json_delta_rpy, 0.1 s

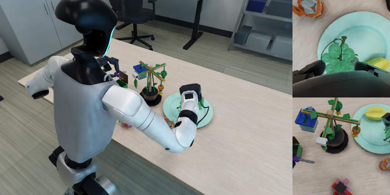R 342 -167 103, 8 1 -100, 63 77 6, 50, tips -36 53 134, -38 111 127, -59 42 53. L 217 159 184, 28 -81 -52, 83 -7 55, 13, tips 23 74 116, 24 95 119, 54 44 49. Camera -220 -413 694, 55 48 -68, 66 -75 0

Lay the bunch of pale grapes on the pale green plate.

{"right": {"position": {"x": 4.2, "y": -0.4, "z": -8.4}, "rotation": {"roll": -0.8, "pitch": 0.5, "yaw": 0.3}, "grip": 0.04}, "left": {"grip": 0.00}}
